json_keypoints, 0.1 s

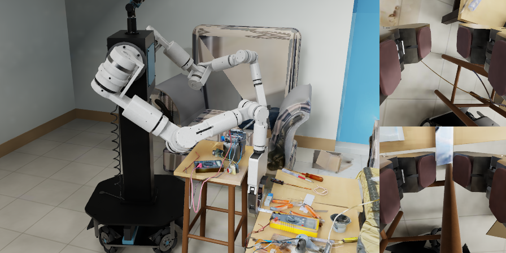R 569 -325 -7, -1 0 -100, -41 -91 0, 22. L 682 189 141, 20 -39 -90, -11 -92 38, 40. Base. Camera 361 -1904 956, -5 94 -34, 100 5 0
{"right": {"points": [569.5, -324.8, 113.1, 577.4, -306.1, -7.0, 560.4, -344.2, -6.8]}, "left": {"points": [658.7, 236.2, 249.0, 679.2, 161.6, 152.4, 685.7, 217.1, 129.8]}, "base": [0.0, 0.0, 0.000]}

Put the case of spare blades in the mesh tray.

{"right": {"points": [563.2, -337.7, 116.2, 571.1, -319.2, -3.9, 554.2, -356.9, -3.7]}, "left": {"points": [658.8, 236.4, 249.0, 679.4, 162.0, 152.4, 685.9, 217.2, 129.8]}}
